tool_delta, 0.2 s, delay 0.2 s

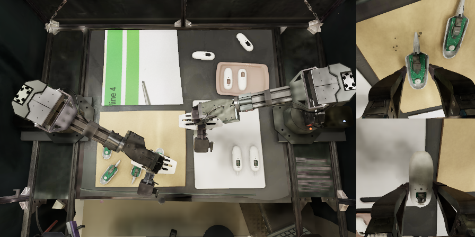R 75 914 182, -1 100 -1, -100 -1 -1, 37. L -80 925 43, -1 100 1, -98 -2 22, 36. Camera 986, 0 98 22, 100 0 0

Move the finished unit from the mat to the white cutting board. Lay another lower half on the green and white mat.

R601431504501502499494 L372509492501501489495
